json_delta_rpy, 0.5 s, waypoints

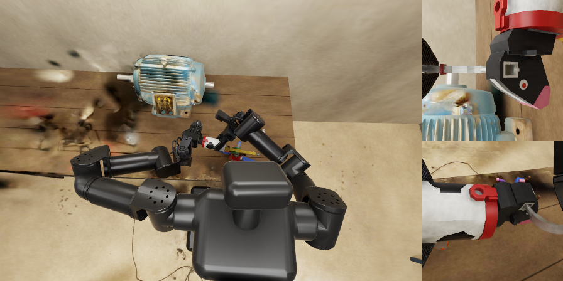R 327 85 166, -35 53 -77, 85 -16 -50, 64. L 411 187 266, 83 -16 -53, 17 99 -4, 8. Camera 50 92 1179, 29 2 -96, 8 -100 0

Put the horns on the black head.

{"right": {"position": {"x": -0.1, "y": 0.1, "z": 0.0}, "rotation": {"roll": 0.0, "pitch": 0.0, "yaw": -0.1}, "grip": 0.23}, "left": {"position": {"x": -6.1, "y": 0.2, "z": -14.8}, "rotation": {"roll": 1.7, "pitch": 14.4, "yaw": -0.8}, "grip": 0.00}}
